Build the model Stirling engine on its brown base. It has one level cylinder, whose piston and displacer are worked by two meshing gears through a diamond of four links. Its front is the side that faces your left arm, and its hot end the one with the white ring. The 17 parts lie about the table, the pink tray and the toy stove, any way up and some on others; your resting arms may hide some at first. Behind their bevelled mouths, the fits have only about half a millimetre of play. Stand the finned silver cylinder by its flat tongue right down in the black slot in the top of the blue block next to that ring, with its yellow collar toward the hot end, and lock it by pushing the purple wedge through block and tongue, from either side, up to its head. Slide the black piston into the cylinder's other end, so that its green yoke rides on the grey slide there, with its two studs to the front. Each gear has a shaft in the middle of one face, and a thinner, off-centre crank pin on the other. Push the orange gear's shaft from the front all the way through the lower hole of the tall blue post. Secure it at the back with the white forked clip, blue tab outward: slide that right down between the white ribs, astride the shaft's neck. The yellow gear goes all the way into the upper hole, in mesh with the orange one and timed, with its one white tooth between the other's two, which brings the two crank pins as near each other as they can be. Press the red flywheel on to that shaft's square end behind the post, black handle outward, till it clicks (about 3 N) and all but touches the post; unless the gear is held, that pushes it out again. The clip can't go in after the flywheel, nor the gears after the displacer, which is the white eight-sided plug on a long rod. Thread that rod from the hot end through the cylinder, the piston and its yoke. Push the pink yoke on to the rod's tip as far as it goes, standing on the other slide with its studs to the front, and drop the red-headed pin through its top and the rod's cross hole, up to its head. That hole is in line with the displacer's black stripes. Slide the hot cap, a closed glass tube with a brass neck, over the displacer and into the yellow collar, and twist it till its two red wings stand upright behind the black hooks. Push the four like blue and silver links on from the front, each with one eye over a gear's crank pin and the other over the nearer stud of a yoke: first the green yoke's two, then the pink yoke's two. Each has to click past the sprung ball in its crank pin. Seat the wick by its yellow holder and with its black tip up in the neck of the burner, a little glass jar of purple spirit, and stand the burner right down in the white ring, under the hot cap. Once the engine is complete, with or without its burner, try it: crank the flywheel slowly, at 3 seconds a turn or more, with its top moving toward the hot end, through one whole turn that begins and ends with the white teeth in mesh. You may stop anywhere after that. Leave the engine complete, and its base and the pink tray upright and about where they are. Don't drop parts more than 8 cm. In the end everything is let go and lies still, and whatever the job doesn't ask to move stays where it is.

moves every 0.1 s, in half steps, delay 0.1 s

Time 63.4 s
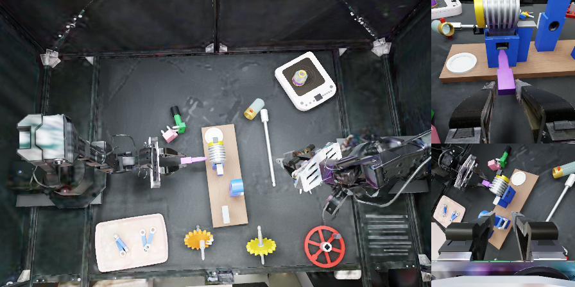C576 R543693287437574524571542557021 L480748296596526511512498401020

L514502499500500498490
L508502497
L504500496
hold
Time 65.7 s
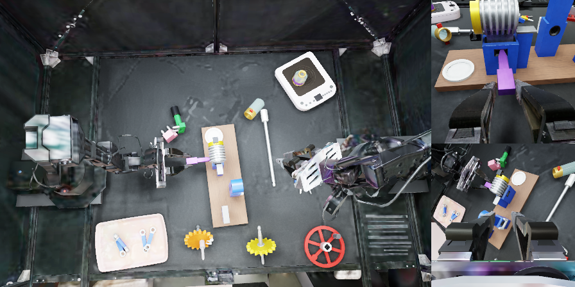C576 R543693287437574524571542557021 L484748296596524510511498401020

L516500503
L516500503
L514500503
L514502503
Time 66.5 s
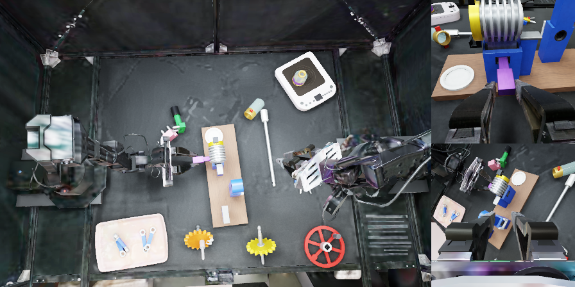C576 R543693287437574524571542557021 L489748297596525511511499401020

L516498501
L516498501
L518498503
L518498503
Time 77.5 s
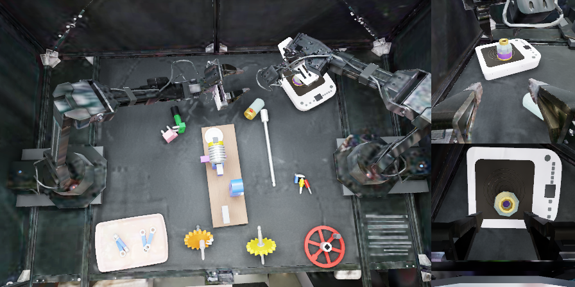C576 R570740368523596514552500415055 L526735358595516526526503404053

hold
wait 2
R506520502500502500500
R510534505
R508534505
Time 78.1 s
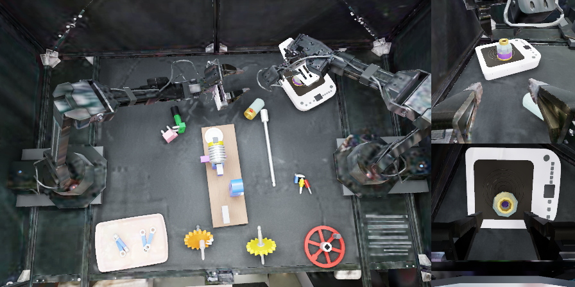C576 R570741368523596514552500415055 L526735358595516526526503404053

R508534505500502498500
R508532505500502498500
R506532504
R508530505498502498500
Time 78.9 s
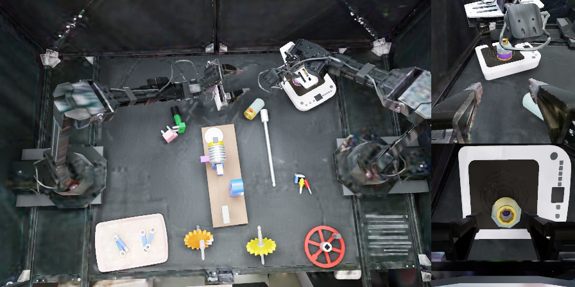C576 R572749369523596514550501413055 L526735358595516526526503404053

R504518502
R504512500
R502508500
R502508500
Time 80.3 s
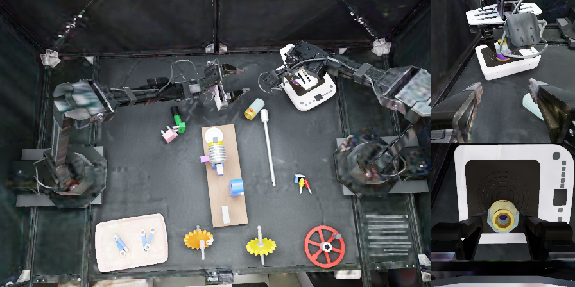C576 R573751370524596513550500413041 L526735358595516526526503403053

R498500500500500502460
R500500500500500500460
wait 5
L505472490
L511442483500502498500
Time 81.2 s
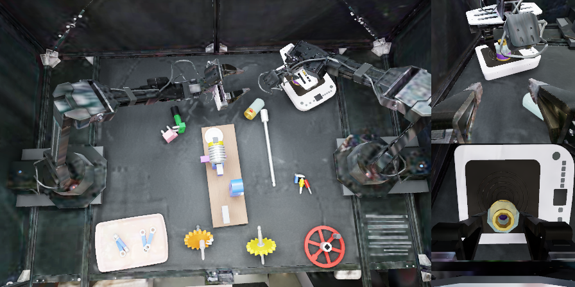C576 R573751370524596513550500413041 L526735358595516526526503404053

L516416475502502494500
L516404465505502490500
L515404457505502488500
L511408455505500486500
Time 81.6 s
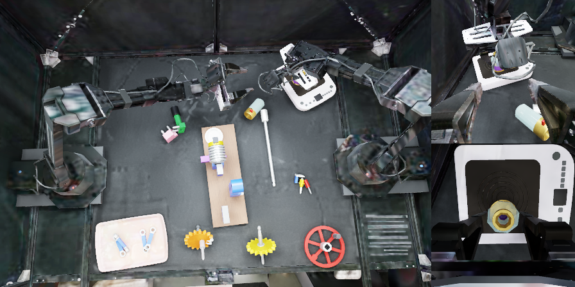C576 R573751370524596513550500413041 L529724354596514525525503403053

L506438468503500492500
R500472500 L503436452503500490500
R500444498 L500422432505498486500
R480434499502510504490 L499416418503498486500
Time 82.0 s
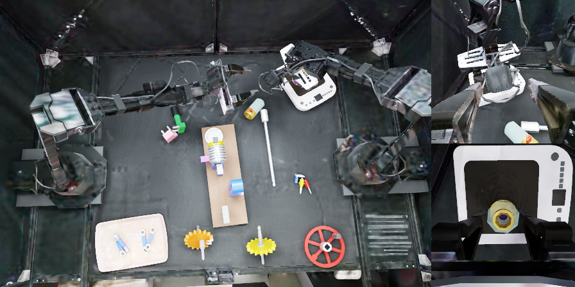C576 R574750369524596512550499413041 L530713347596507526526504403053

R458438501503518508490 L495428418501498488500
R444446500505522510490 L489440427501498488500
R436458494503524508490 L483450431499496490500
R433472490501524508490 L479458428499494492500
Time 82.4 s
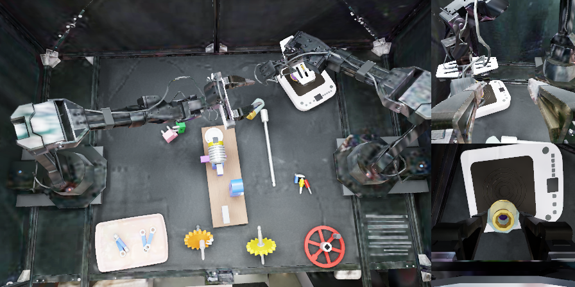C576 R569742369523597511539501408041 L530701333596500527527503404053

R433478488501524508490 L475460424497494492500
R431480485501526508490 L469474424496494496500
R429482481501526508490 L463484425494494498500
R431482481501526508490 L461490427494494500500
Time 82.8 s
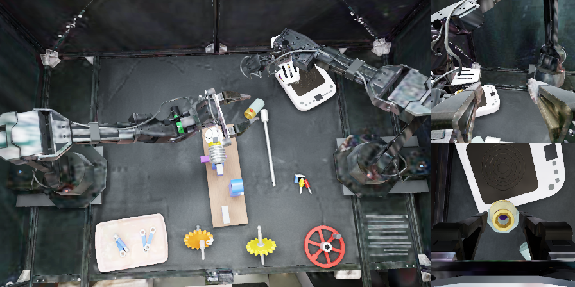C576 R559740367521597507522503402041 L527695320595497531531502405053

R431484477502526506490 L456506431494492504500
R431484475502526506490 L450520437493492510500
R432486473502524506490 L450528439493492512500
R432486471500524506490 L447538446495492514500
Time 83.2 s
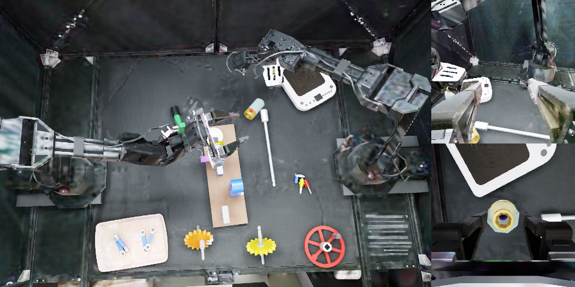C576 R548739364520598504504503400041 L519696308594500535535500406053

R434488470500526506490 L447548450495492518500
R432486467500526506490 L445552454495494518500
R432488465500526506490 L445556458497494520500
R432488461500524506490 L444560464499496522500
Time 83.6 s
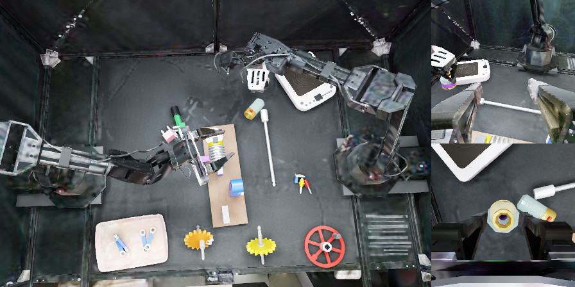C576 R539740359519598500486503401041 L510703299591510539539501408053

R433488459500524506490 L444564466498496524500
R452486473500514506490 L463544478499498516500
R454488469500516504490 L463548480501498516500
R448490465500522504490 L455558481501498520500
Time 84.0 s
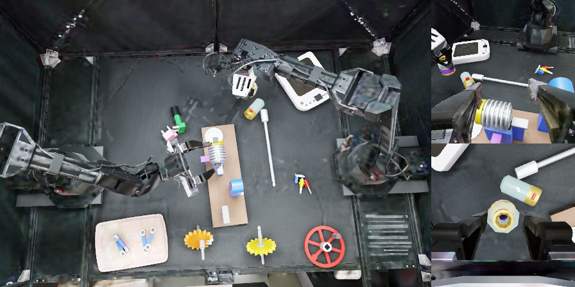C576 R530740353517598497472502404041 L503712294589521541541504409053

R441490458500526504490 L446566474502498524500
R454486465500514504490 L463546482501500516500
R456488463498514504490 L463550486503500516500
R451488459498520504490 L455560489503500520500
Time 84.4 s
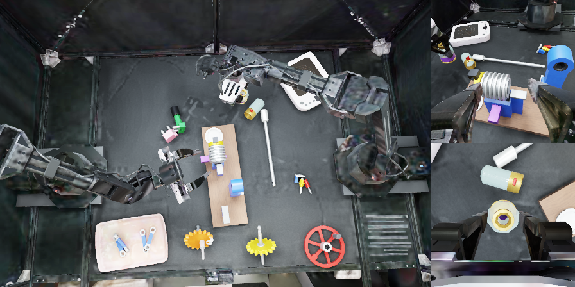C576 R523742347517598493459501409041 L496720290586530542542508410053

R443492450498524504490 L445568484505500522500
R457488459500514504490 L463550490503500516500
R457488455500514502490 L462554492505500516500
R453490453498520502490 L454568495507500520500
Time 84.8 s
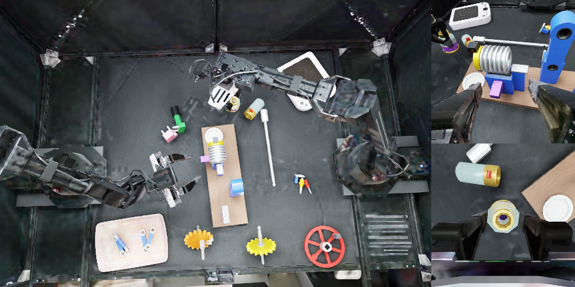C576 R517743341517598490447500415041 L488728288582537543542512410053

R448494444498524502490 L446578492507502522500
R461488457500514502490 L462556494505502516500
R461490451498514502490 L466560498501502514500
R461492449498518502490 L466570498501502514500
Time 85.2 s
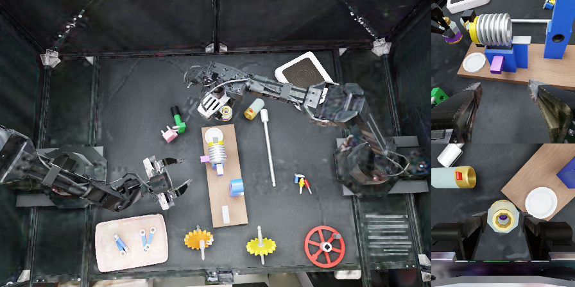C576 R511746334517598486436500423041 L482737287579544544540517410053

R461496447498520500490 L464574498501504514500
R463492451498514502490 L470562496503506512500
R471494456500510502490 L478542501503504508500
R476494464500510504490 L488524501504502506500
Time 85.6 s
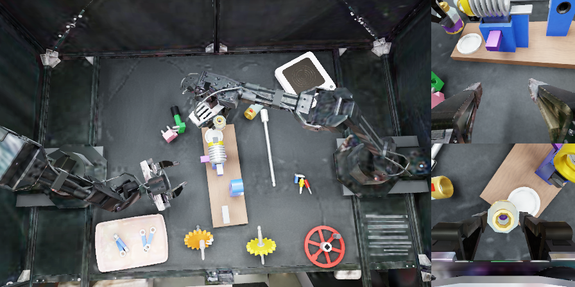C576 R506748326518597483428501431041 L478746286577548543539519410053

R480494469500508504490 L490516501
R484494475500506502490 L492512501
R485492477500504502490 L492510501
R483488477500504504490 L492512503
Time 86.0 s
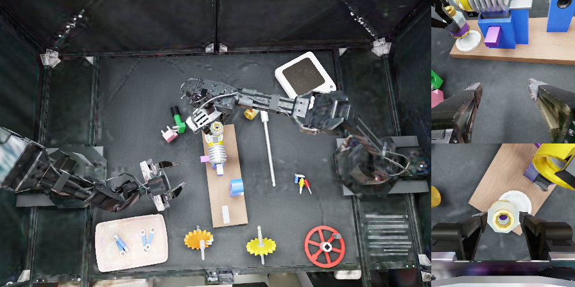C576 R504751322518597482424502435041 L477747286576548543538519410053

R483488479500504504490 L494510502
R483488479 L496506502
R485486479500502504490
R485482483
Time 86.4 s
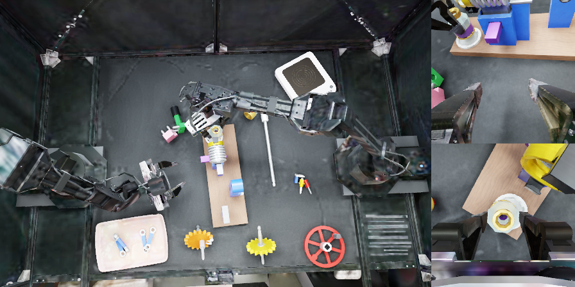C576 R504753320519596481422502438041 L476748286576549543538521410053

R487480487
R487478491
R489478491
R491478491
R491478491
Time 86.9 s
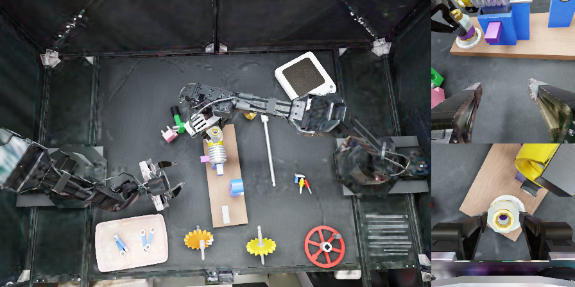C576 R503753319518596480421502438041 L476748286576549543538521410053

R490480493
R492482493
R496484500
R498488502
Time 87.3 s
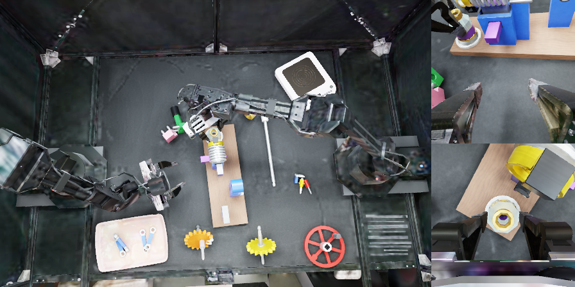C576 R502752318518596480422502438041 L476749286576549543538521410054

R498490502
R498492502
R500496502
hold
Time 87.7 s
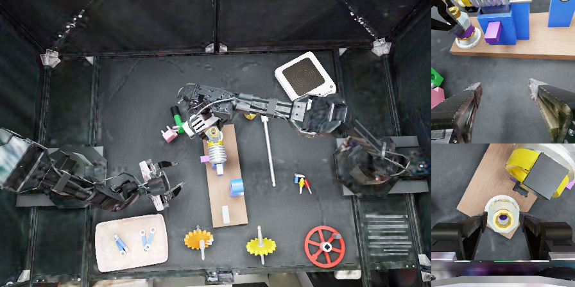C576 R502751318517597481422501438041 L476749286576549543538521410054

hold
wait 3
R500508500
R500514502496500500490
R500518500494500500490
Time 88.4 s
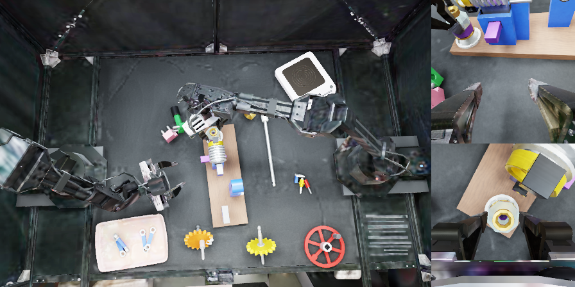C576 R502751318516597480422500438041 L476749286576549543538521410054

R502520502
R504520506
R506520506
R506520504
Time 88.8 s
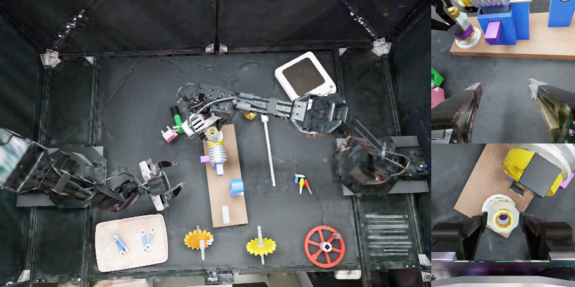C576 R501751318515597479422498438041 L476749286576549543538521410054

R506520504
R506520502
R506520502
R506518504
R506514502
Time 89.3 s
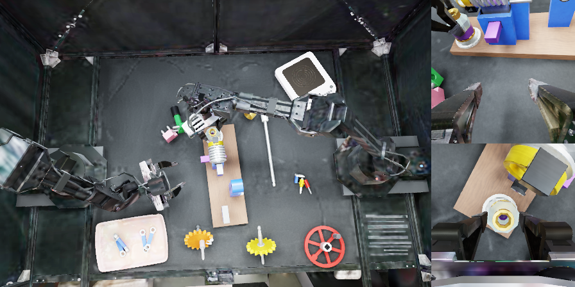C576 R501752318515597479422499438041 L476749286576549543538521410054

R504508500
R502504500
hold
hold
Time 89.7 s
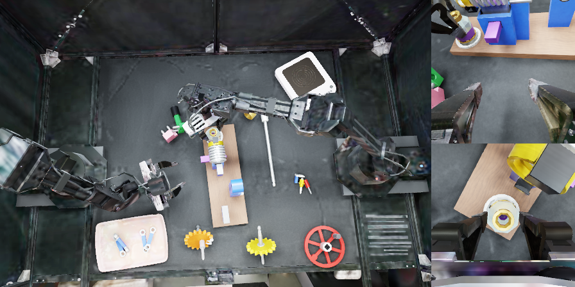C576 R502753318516596478422499438041 L476749286576549543537521410054

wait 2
R500502498
R500504500
R500508500498500498490
R500508498
R500508500
R496506502
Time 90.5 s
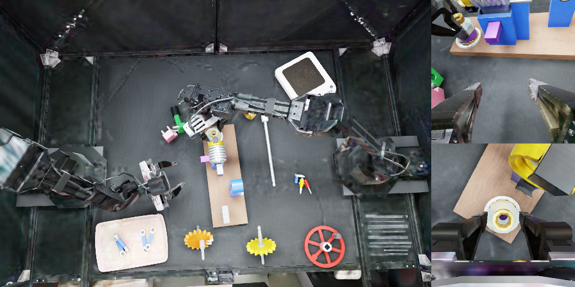C576 R502755318518596477422500438041 L476749286576549543537521410054

R496506500
R496504500
hold
hold
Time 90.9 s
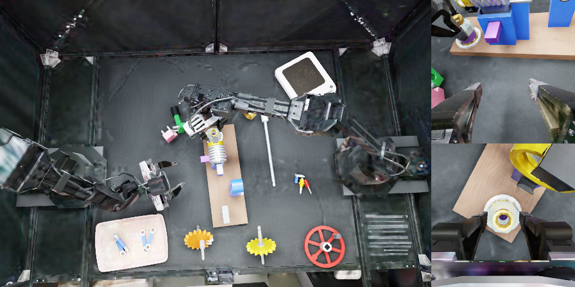C576 R502755318517596477422500438041 L476749286576549543537521410054

R498502498500500500515
R498502498500498500515
R498502496500498502513
hold
hold
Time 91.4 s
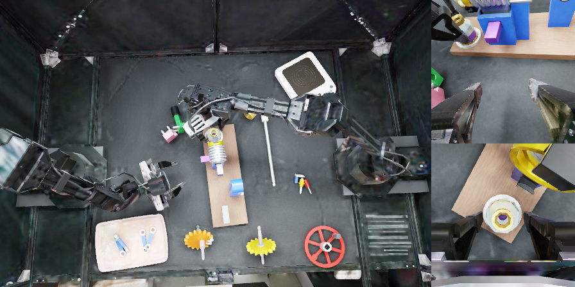C576 R502756318517596477422499438054 L476749286576549543537521410054

hold
hold
R498472506
R493448512
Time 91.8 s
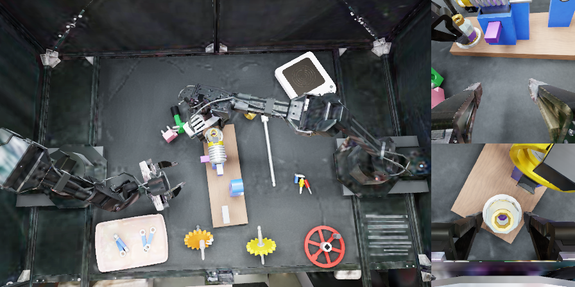C576 R502756318517596477422499438054 L476749286576549543537521410054

R487428515
R485424519
R489450517
R493480514
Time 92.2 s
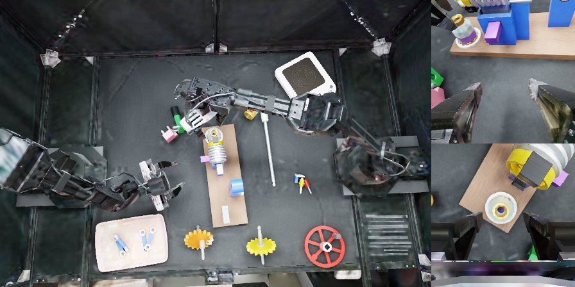C576 R500745319517596477423499436055 L476749286576549543537521410054

R495498510
R495502508
R498502506
R496502506
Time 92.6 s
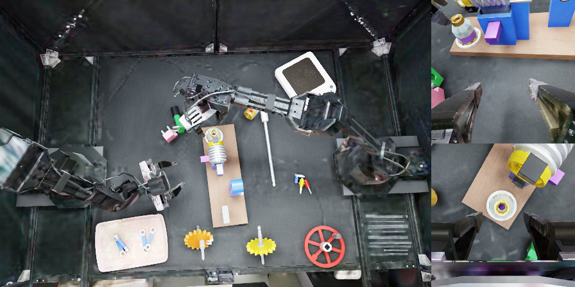C576 R500743320517596477423499436054 L476749286576549543537521410054

R498502506
R500500506
hold
hold
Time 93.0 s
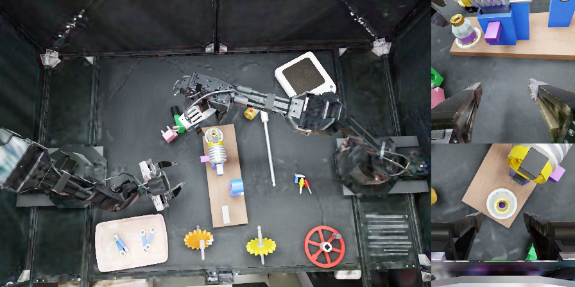C576 R500744321517596477422499437054 L476749286576549543537521410054

hold
hold
R515482517 L483494477496512500480
R530466538 L471488452492524499480
R537454545500502500500 L466488444492528499488
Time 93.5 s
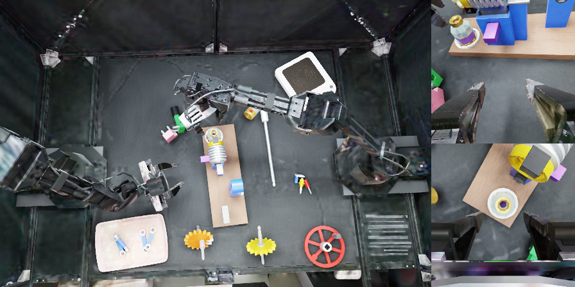C576 R501743322517596477422499438055 L475748284577549540534520408041

R551456547 L472494444488528501500
R563466540 L477502446484526507500
R566472534 L483504451483524509500
R572482531 L489508453483524511500
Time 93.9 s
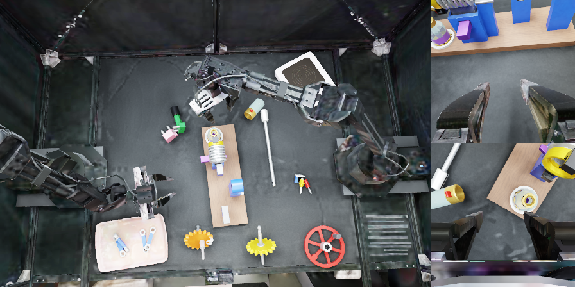C576 R509738330517596477421499439054 L471746275582553522518513403035

R578486527 L495508454481524513500
R577492521 L497510458481520515500
R581496517 L502508466483518517500
R583500512 L510504467481518517500
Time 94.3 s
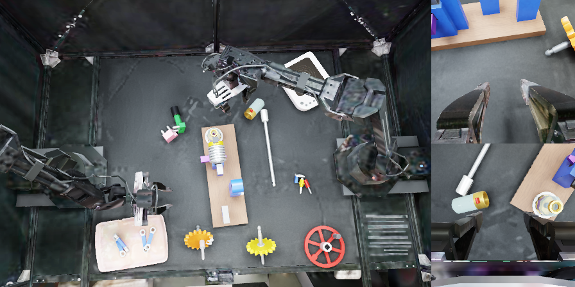C576 R522736335516596477421499439055 L470747266580560504503503400035

R582502509 L516502469481516517500
R582506503 L519500479485514519500
R584510498 L521498485484514523500
R582512497 L523496491486512523500
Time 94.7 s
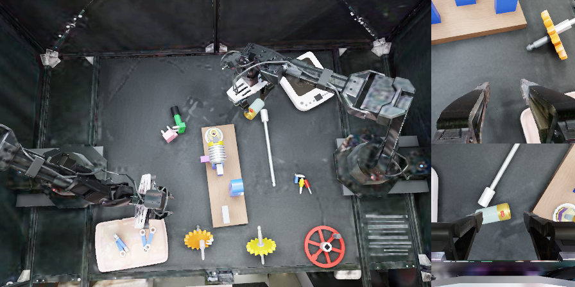C576 R535737337516596477421499439055 L471748261572569489493492401035

R583516491 L522496505488510525500
R585520488 L521496517490510527500
R583522485500496498500 L520498525490508527500
R581522483 L519496539492504530500
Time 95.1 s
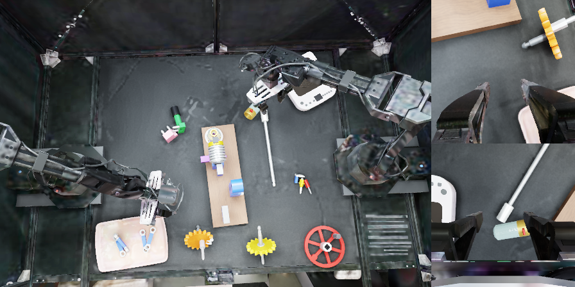C576 R551739336516596478421499439055 L474748262557579478488482402035

R584526479 L517494549496502530500
R580526477498496498500 L515496553498502530500
R553520483 L510494567498500532500
R527512490 L505492576498496534500
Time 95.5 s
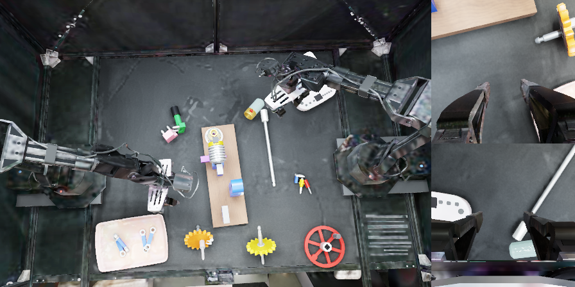C576 R561741334515596478421499438055 L476747270543587476488479403035

R514510493 L503492572500494530500
R511510493 L499492574500492528500
R511510493 L497490578500492530500
R511510493 L497488580500490528500
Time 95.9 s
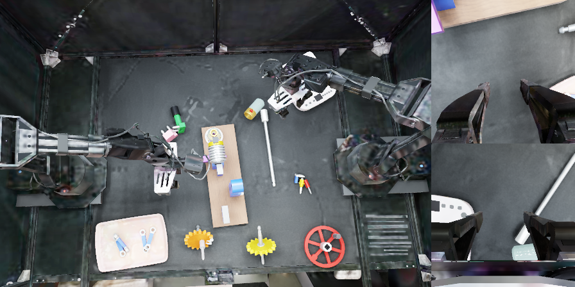C576 R563742334516596478422499438055 L475746282527593476495477403035

R506506496 L492488584500488528500
R504504498 L490488584500488530500
R504504498 L490486584500486528500
L490486584500486528500
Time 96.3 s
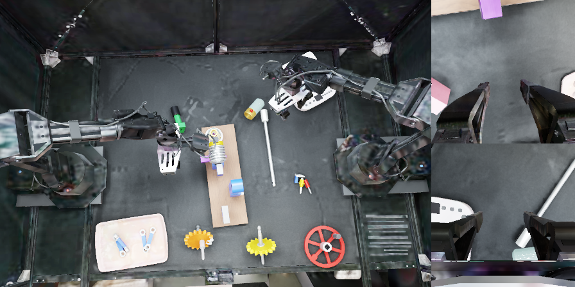C576 R564743333517596478422499437055 L472744296511597478504477403035

L488484585502484528500
L488484583502484528500
L490486584500482528500
L496488584500482526500
